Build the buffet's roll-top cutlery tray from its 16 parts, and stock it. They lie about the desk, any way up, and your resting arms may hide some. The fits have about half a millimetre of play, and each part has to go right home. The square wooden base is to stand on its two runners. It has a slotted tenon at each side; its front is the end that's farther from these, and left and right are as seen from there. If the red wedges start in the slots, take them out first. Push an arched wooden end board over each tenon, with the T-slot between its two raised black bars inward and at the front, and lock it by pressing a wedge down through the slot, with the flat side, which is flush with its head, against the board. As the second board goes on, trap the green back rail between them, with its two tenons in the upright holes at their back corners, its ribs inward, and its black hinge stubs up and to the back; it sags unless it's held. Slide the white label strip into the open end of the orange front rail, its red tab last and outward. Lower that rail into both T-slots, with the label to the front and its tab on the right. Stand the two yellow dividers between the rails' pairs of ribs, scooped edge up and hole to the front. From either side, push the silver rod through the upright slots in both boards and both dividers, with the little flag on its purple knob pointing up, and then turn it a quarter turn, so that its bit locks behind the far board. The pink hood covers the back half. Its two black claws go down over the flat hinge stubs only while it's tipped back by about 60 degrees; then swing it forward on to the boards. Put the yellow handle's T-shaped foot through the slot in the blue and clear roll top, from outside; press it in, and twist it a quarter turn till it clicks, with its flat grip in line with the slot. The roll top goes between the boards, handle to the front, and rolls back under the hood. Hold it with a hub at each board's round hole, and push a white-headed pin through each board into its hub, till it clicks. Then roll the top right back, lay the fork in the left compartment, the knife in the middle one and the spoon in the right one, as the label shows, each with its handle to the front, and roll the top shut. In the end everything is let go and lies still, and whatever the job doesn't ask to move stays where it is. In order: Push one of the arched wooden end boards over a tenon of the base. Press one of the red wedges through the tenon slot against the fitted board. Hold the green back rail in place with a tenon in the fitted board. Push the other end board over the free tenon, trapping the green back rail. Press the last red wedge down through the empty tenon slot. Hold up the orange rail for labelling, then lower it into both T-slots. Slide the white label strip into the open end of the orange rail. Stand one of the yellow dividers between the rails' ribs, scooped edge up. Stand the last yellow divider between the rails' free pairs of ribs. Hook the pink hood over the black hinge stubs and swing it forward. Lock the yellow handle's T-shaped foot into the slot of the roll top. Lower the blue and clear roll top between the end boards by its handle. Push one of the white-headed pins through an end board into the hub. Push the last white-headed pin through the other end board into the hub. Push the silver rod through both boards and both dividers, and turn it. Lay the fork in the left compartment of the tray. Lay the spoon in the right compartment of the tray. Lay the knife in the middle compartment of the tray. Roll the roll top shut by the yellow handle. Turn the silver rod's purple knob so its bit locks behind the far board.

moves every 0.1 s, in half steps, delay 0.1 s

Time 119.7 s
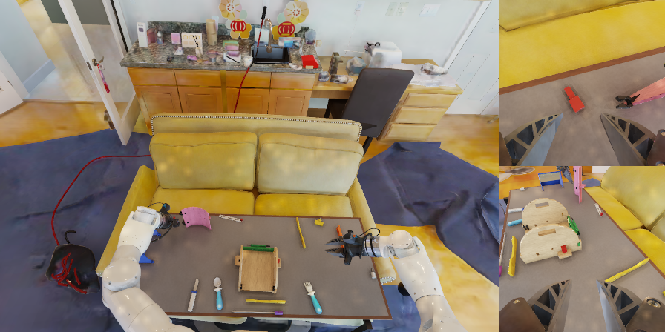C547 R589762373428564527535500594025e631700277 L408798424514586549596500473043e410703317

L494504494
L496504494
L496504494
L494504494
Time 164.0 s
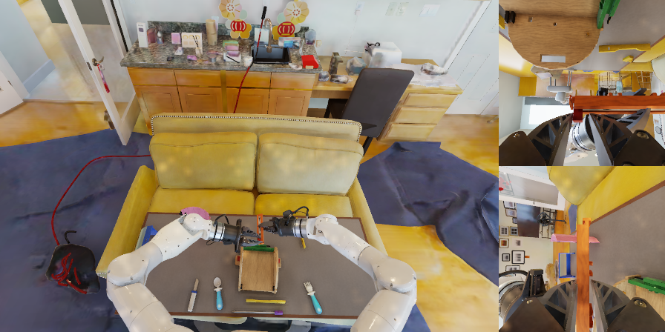C547 R517763397413543525544590498012e611695316 L518759382594533499500503600017e413701320

L500502510
L500500506
hold
hold
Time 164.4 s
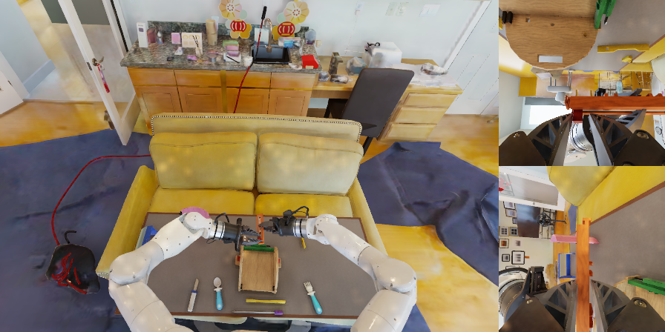C547 R517762397413543526544590498012e611695316 L518759383594533498501503600017e414701321

hold
L498500504
L498502508
L498502508
L498500506
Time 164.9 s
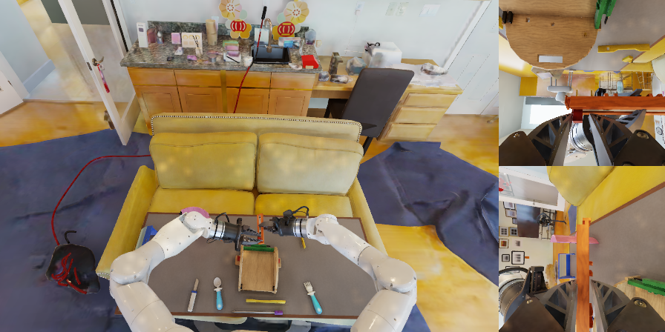C547 R518763398413543526544590498012e611695316 L518759383594533498501504600017e414702322

L498500506
L498500506
L498500506
L498500506
L498500506
L498500506
L498500504
L498500504
L498500504
L498500504
L498500504
L498500498
L498500492
L498500494
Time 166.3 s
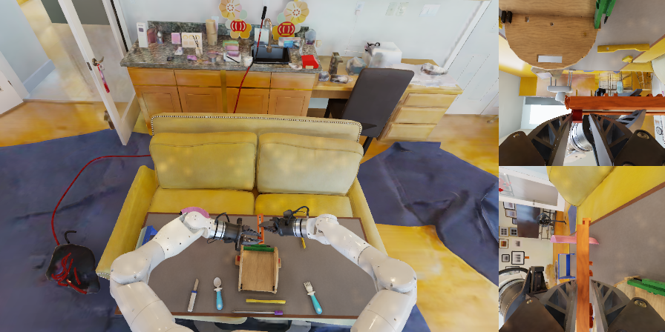C547 R518763397413543526544590498012e611695316 L518759383594533498501503600017e414702322

L498500496
hold
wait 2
L486496499
L476492499
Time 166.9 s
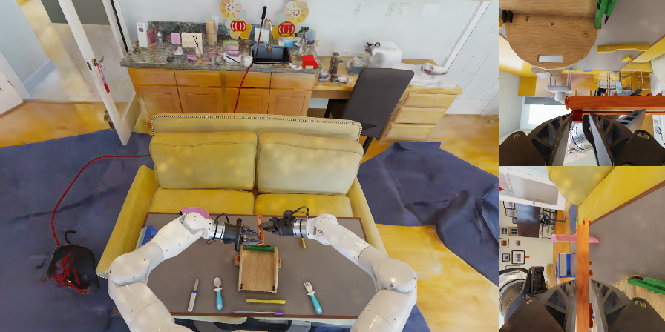C547 R517762397413543525544590498012e611695316 L518759383594533499500503600017e413701320

R502502502 L454484500
R504502504 L438478501
R491502476506488490490 L430488497505508514500
R480502449509476482490 L432500493511516526500
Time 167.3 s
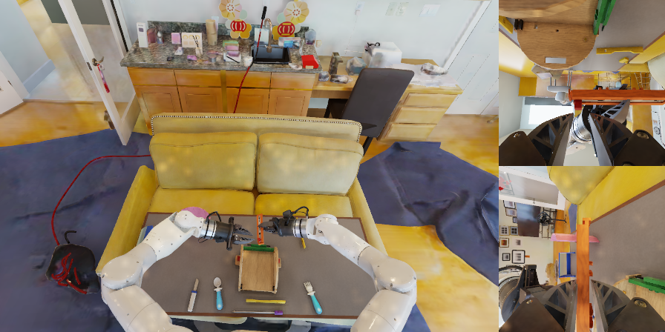C547 R517763396413544524545589500012e611695316 L508756383594535498501503600017e410699318

R475496439511470481490 L432504493515520529500
R479498441511470481490 L432508491513520531500
R481498441511470481490 L432506491513518531500
R483496443513470481490 L432506491513518531500
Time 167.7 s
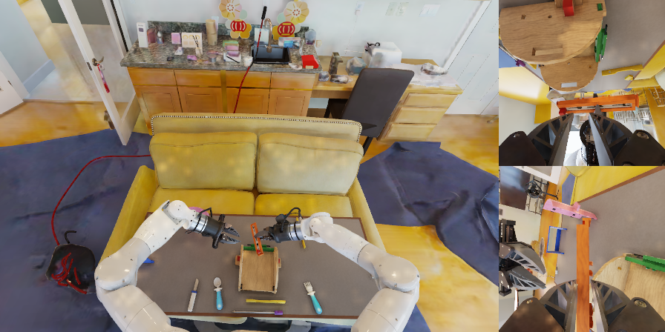C547 R512763383416554509555582516012e611690316 L494757381583555490515495599017e409693317

R487498445515470481490 L430508491513520531500
R489498444515470481490 L432506491513520531500
R494498446515472481490 L432506491513520531500
R496498450515472483490 L431506489513522531500
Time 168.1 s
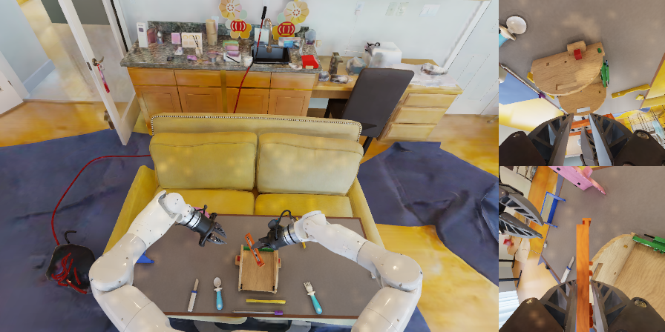C547 R510764371424565497560571537012e610686316 L479759380566574487530490595017e408688316

R498498452515472483490 L433506487513522531500
R498498452515470483490 L433506487513520529500
R500498456517470483490 L433506487513520529500
R502498458517472483490 L433508487513522531500
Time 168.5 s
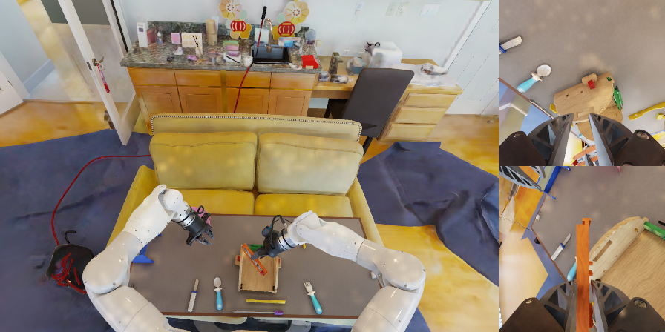C547 R510764360435575489558559557012e610681316 L464760379546588488545489588017e407683314

R504498460517472483490 L433506487513522531500
R506500462519472483490e484454501 L433506487511520532500
R506502466519470485490e482450501 L433508487511520532500e493470480
R508506466519470485490 L433508487511522532500e493468478
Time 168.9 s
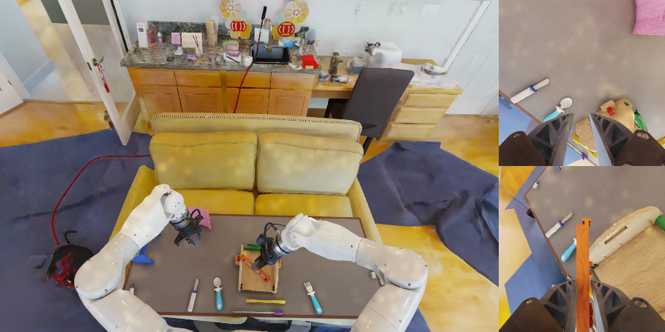C547 R511764351447584487550544575012e608675316 L450762378523597492559492580017e405680310

R509512472519472485490 L429508485512522534500
R509514474519472485490 L431508485511520532500
R509520482519472487490e474464505 L463506488507512518500
R509524486521472487490e470462505 L492504490500506504500e504476494
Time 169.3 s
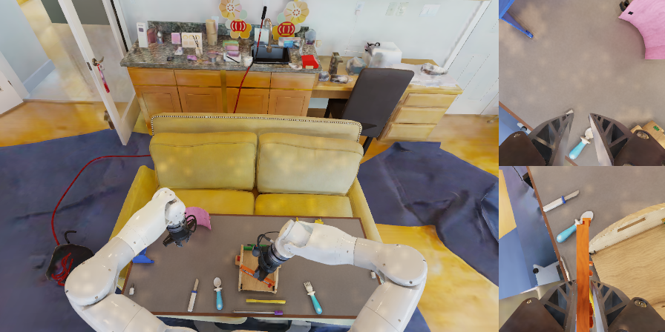C547 R513767345459590489536528589012e604669317 L436763376501600500570499571017e403676306

R514532495521472485490 L500500496e510468500
R510538502521472487490 L496500496
R508540510522472489490 L496502494
R508542510520472489490 L500502496
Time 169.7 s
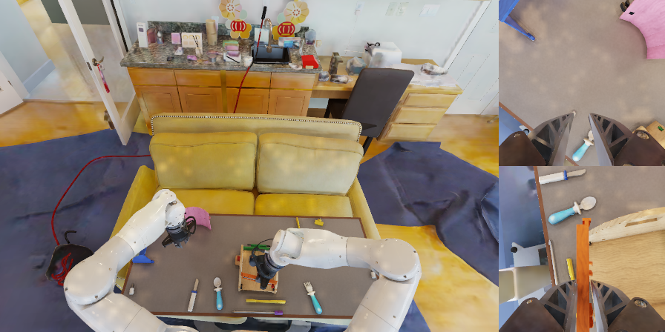C547 R515774344470595496519510598012e599665319 L436763376501600500571500570017e404672306

R504526506512484493490 Le512470501
R500522502504494498490e484498509 L500502496e516464503
R498526504504496500490e486502509 L494500494
R502526508 L496502494
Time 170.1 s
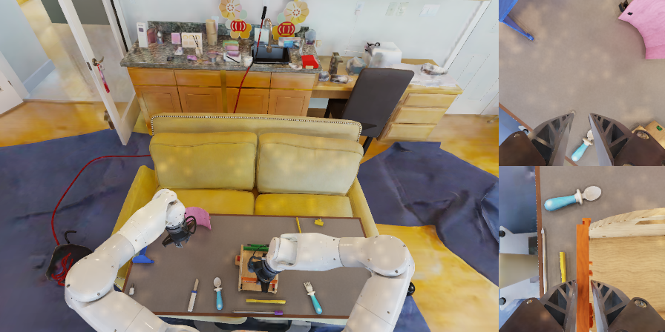C547 R516780345474597500508503600012e595665322 L436763376501600500571499570017e406668306

R502522504 L500500496
R500518506502498500490 L500500496e514474503
R498516506 Le516468503
R498514506502500500490 L494502494
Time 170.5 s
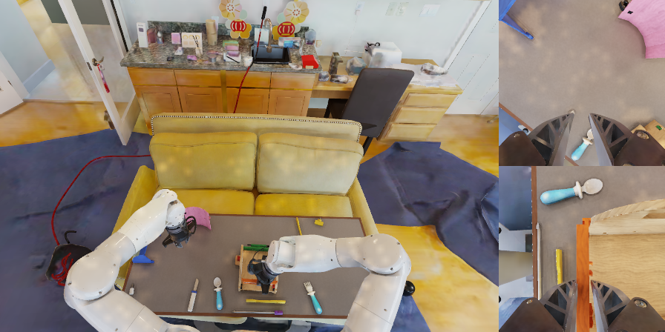C547 R516785345475597500506501600012e594666323 L436763376501600500571499570017e407666306

R500516504504500500490 L498504494
R500516504 L500502496
R498508500 L500500496e508486502
R498502504 L500500496e508486502
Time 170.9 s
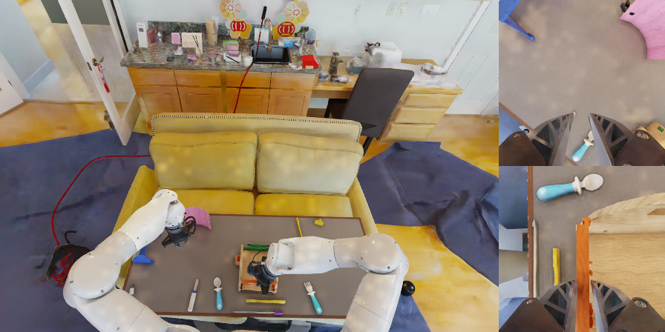C547 R517787345475597501506500600012e593668324 L436763376501600500571499570017e408664306

R498500506 L498500496
R498500504 L500502496
R498500504 L500502496
R498500504
R498500504
R498500504
R498500504
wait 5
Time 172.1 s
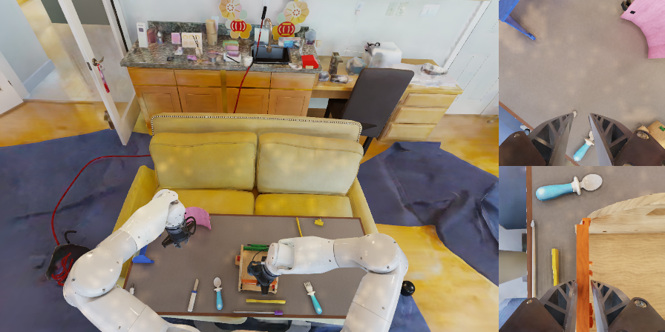C547 R516788346475597502506500600012e593668324 L436763375500600500572500570017e409663306

R498506498
R496512498
R496514496
R496514496500498502490
R498518496
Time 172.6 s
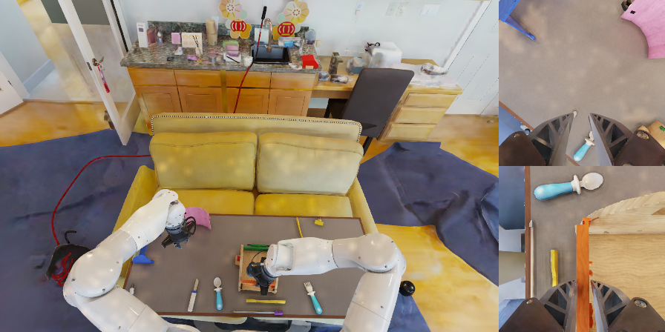C547 R516790345474597502506499600012e593670325 L436763375500600500572500570017e409663306

R500524498
R500526498
R502528498
R502520498
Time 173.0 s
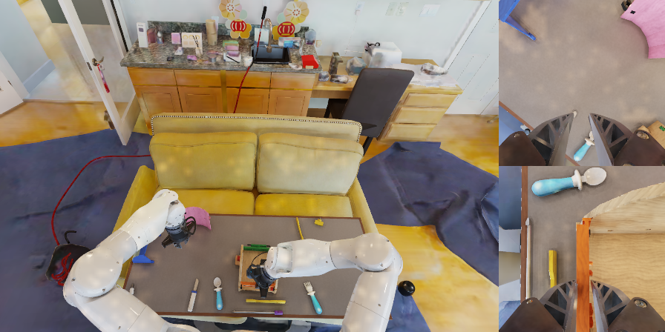C547 R515794345474596502505499600012e592672326 L436763375500600500572500570017e409663306

R500512500
R498508500
R500510500
R502510500
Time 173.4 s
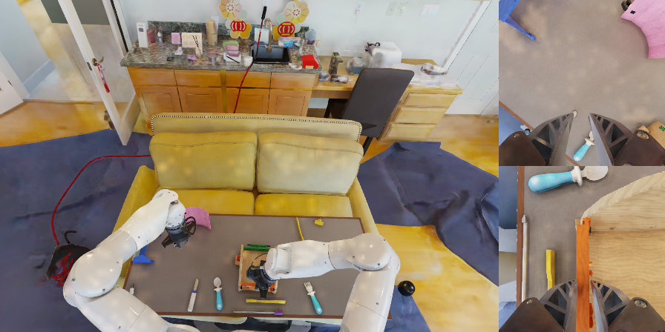C547 R515797345474596502505499600012e591674327 L436763375500600500572500570017e409663306

R500510500
R500514500
R500518498
R500512498
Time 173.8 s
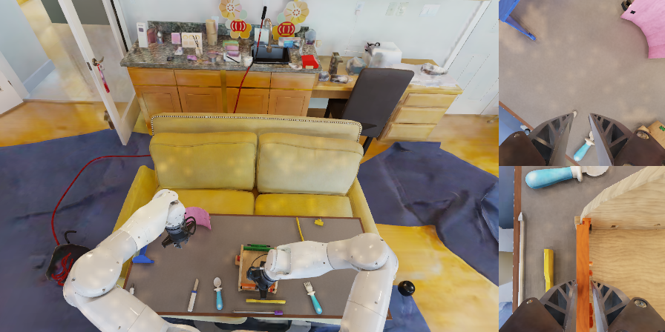C547 R515799345474596502505499600012e591676328 L436763375500600500572500570017e409663306

R500510500e504516502
R500512500e502518502
R500512500
R500510500
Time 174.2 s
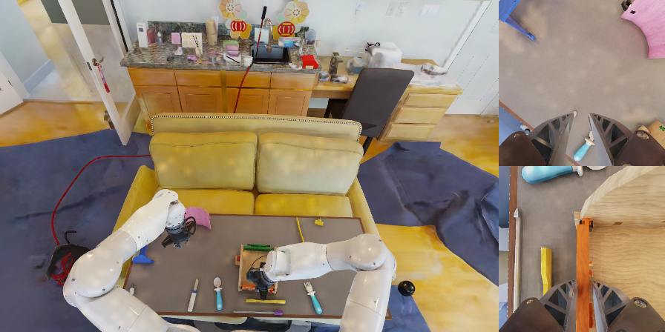C547 R515802345474597502505499600012e591678328 L436763375500600500572500570017e409663306

R500510500
R500510498
R500508500
R500506500
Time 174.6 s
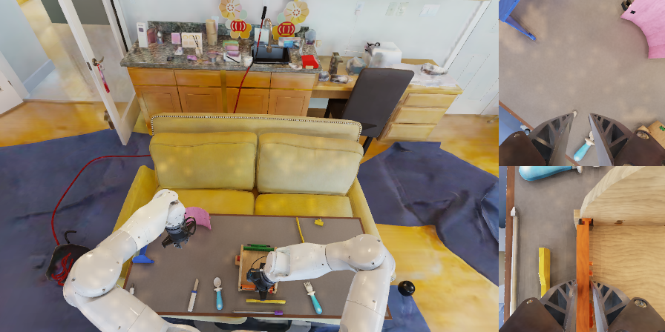C547 R515803345474596502505499600012e591679329 L436763375500600500572500570017e409663306

R500506500
R500506500
R500506500
R500506500
R500506500
R500506500
R500506500
R500506500
R500506500
R500506500
R500506500
R500506500
R500506500500500500514
R500506500500500500513
R502504498500500498510
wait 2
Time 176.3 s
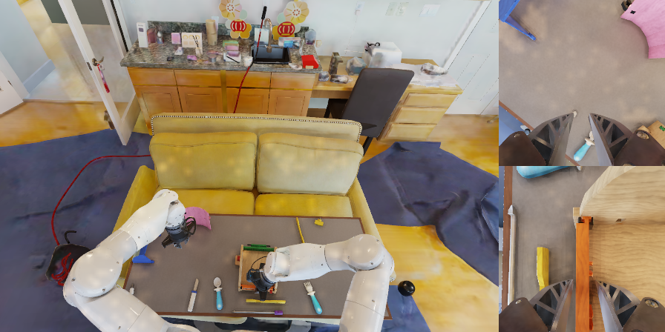C547 R515804345474597502505499600023e590680329 L436763375500600500572500570017e409663306

hold
R502488498
R506476498
R512450501
R516434501
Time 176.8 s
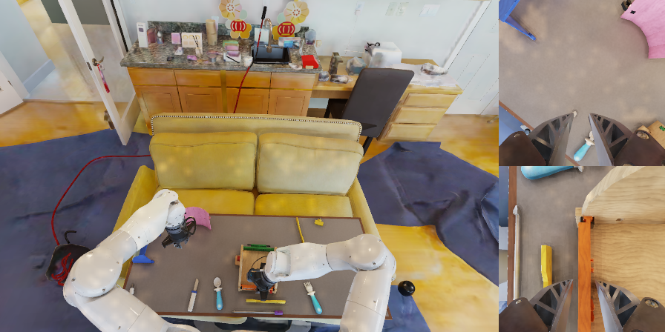C547 R517801345475597502505500600023e592677328 L436763375500600500572500570017e409663306

R514430499500500506500
R514432493501500512500
R535440484501498514500e579482438
R555448473501498516500e594492420
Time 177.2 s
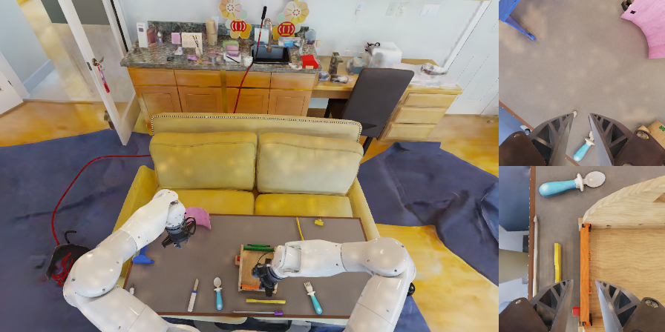C547 R520788344470595502505500600023e601670320 L436763375500600500572500570017e409663306

R562472465499500516500
R562490465501500514500
R555500469500500510500
R549516472498500510500
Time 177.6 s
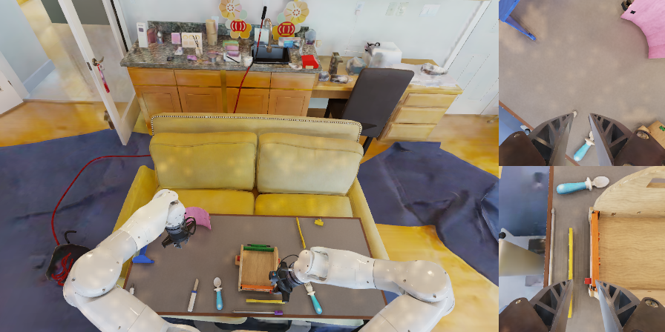C547 R532783338460592502504499600023e617671304 L436763375500600500572500570017e409663306

R545528476499500512500
R543532476498500510500e538538448
R526518489e523526467
R504520494
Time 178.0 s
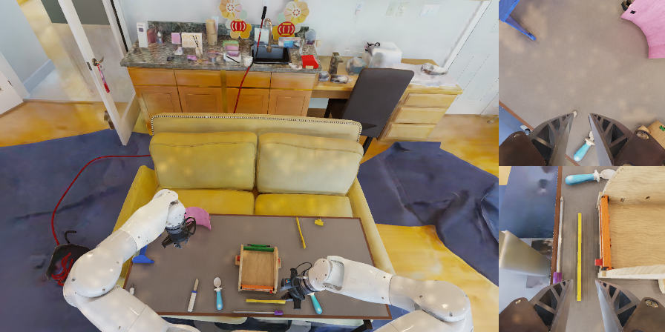C547 R541787334453588502503500600023e625676294 L436763375500600500572500570017e409663306

R494526498500500504500
R496528496
R500524498
R498518498
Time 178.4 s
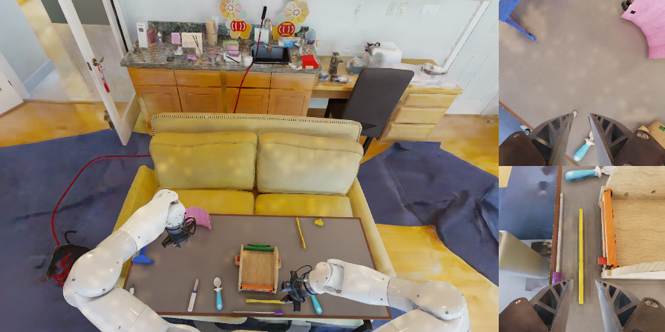C547 R540792333452588502503500600023e625678295 L436763375500600499572500570017e409663306

R498516500500500502500
R498514500
R500516500
R498514498500500502500
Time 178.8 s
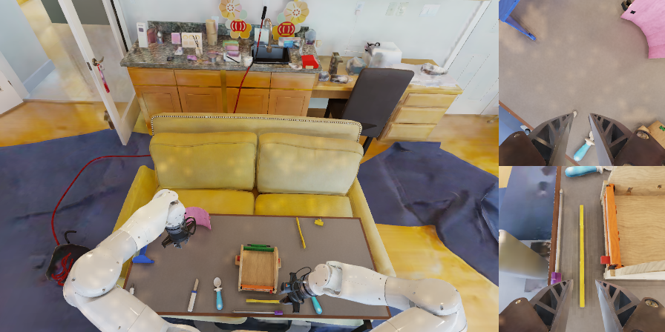C547 R540795333451587502504500600023e624680296 L436763375500600499572500570017e409663306

R498508500
hold
hold
hold
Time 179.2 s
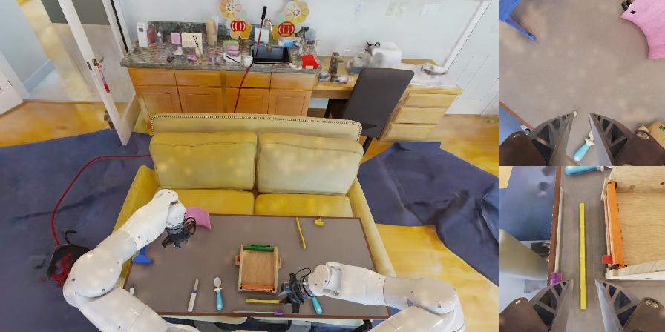C547 R540797332450587502504500600023e624681298 L436763375500600499572500570017e409663306

hold
R488522501
R478542501
R476544497
R480538499
R486526499
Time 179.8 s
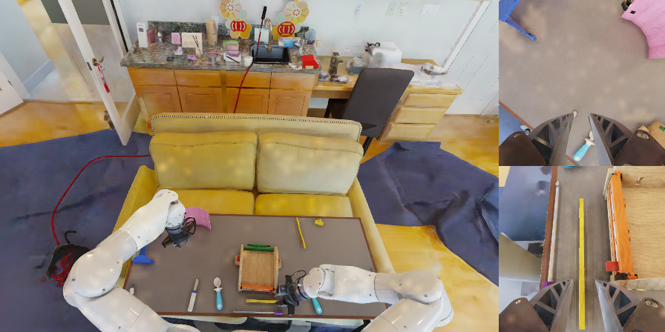C547 R536804333450587502503500600023e620684304 L436763375500600499572500570017e409663306

R490518498
R494510500
R496506500
R498502500498500500477
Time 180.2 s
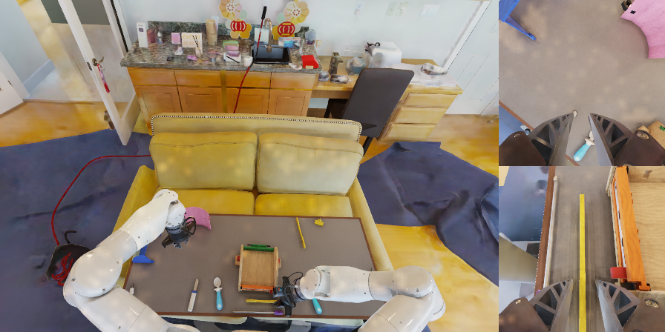C547 R534807333450587502503500600023e618686307 L436763375500600499572500570017e409663306

R498500500498500500477
R500500500500500500489
R500500498500500500495
R500500498500500500495
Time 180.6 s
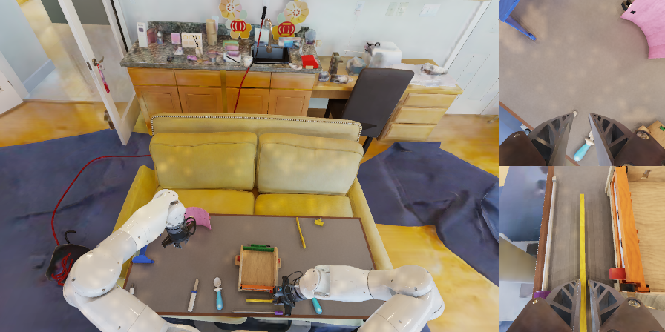C547 R534807333450587502503500600006e618685307 L436763375500600499572500570017e409663306

R500500496500500500495
R502482498
R502464498
R500444500
R500434498e526482457
R500456500e519494469
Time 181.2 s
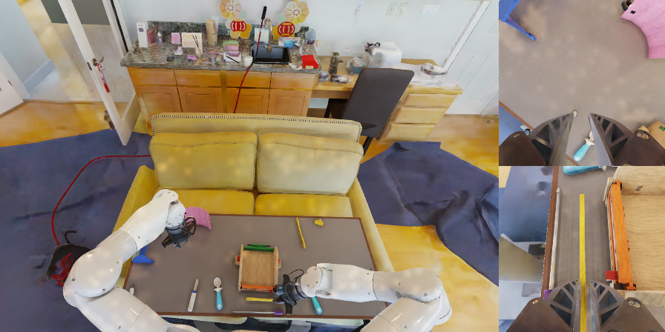C547 R534800333451587501503500600006e620683304 L436763375500600499572500570017e409663306

R496482504
hold
hold
R498482502500516500495
R498464504500532500495
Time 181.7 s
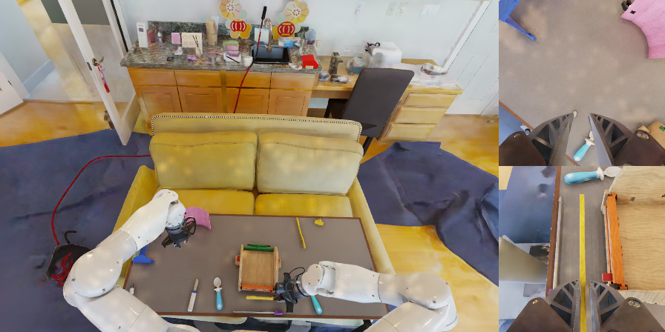C547 R534796333451587503506500600006e623682300 L436763375500600499572500570017e409663306

R492454506500536502495
R492454508500536502495
R495454520500538502495
R493454528500538502495
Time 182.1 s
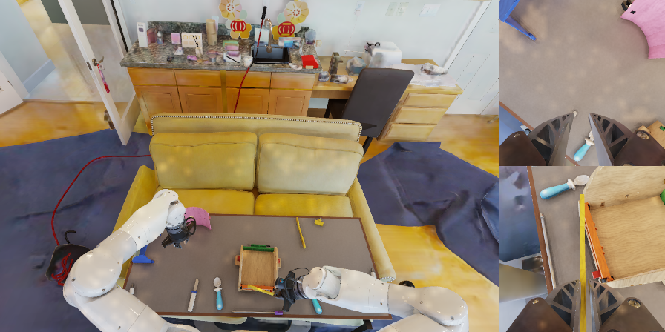C547 R534788335453587515532501595006e627683292 L436763375500600499572500570017e409663306

R492456542502536500495
R490458550502536500495e497506512
R484466549502536500495e489506527
R478470545500536502495
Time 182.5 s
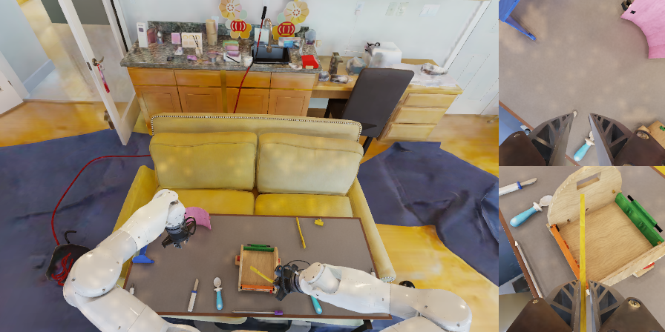C547 R533779344460587529558500582006e627683292 L436763375500600499572500570017e409663306

R474478537500536502495
R476484535500536500495
R477494519500534500495
R479498517500536500495
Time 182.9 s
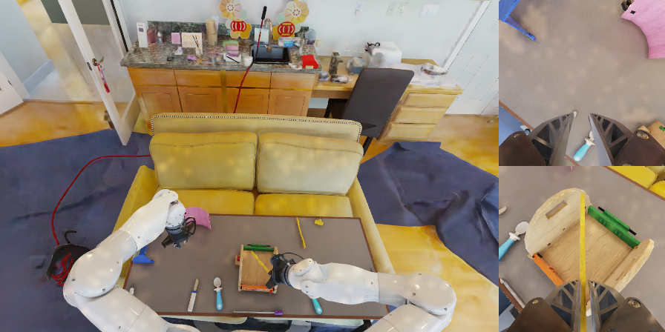C547 R528775352468586539578500563006e621683302 L436763375500600499572500570017e409663306

R482506505498536500495
R486506505500536500495e462520548
R490512504498536500495e462528546
R488516507498536500495
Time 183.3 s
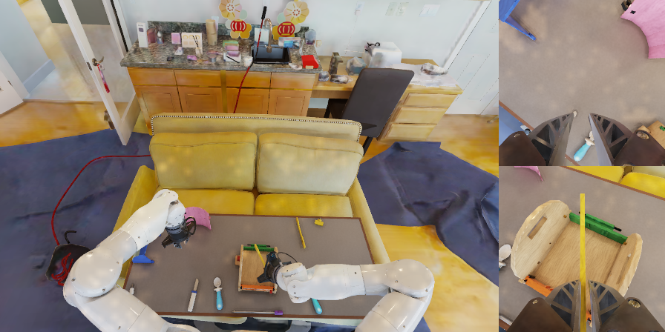C547 R525775355480586546592500539006e613685313 L436763375500600499572500570017e409663306

R491526514500536500495
R491534514498536500495
R496542510498538498495
R496542510500538500495
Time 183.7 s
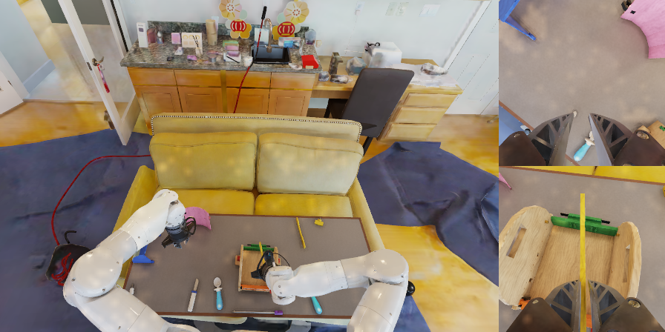C547 R524781358493586550599501513006e604690322 L436763375500600499572500570017e409663306

R496542502498522500495
R498536502498510500495
R502530500e479494513
R502526498500504498495e479486513
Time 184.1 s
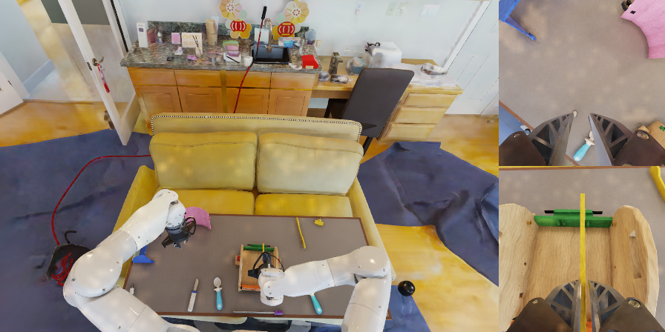C547 R523788359500587550600501498006e597695327 L436763375500600499572500570017e409663306

R504516502
R504516502
R502518500500502500495
R500518498500504500495e486494507
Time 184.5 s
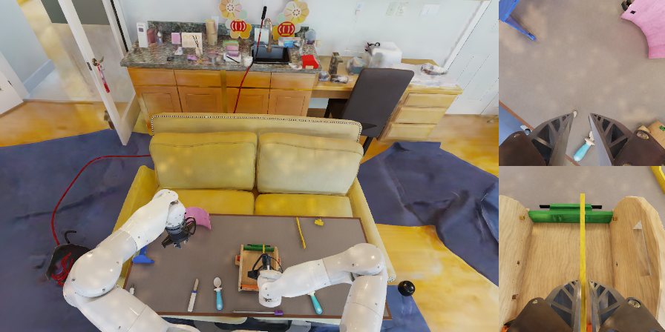C547 R523792359502586550600500496006e593694328 L436763375500600499572500570017e409663306

R500516498e482490509
R502508502
R504504502
hold
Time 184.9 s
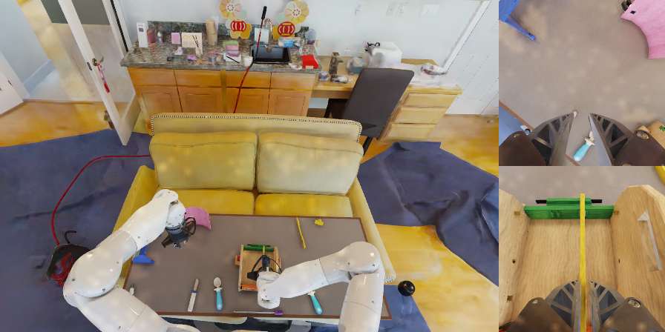C547 R523794359502586550600500495006e591694330 L436763375500600499572500570017e409663306

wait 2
R500502504
R500506506
R500508506
R500510502500500498495e484492507
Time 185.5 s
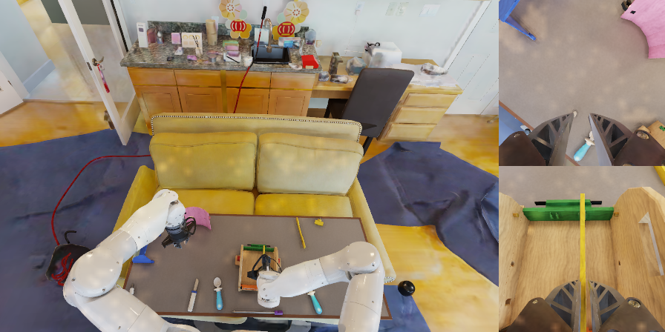C547 R523795360502586550600500495006e591694330 L436763375500600499572500570017e409663306

R500510500e482490509
R502508502
R502510502
R500512500
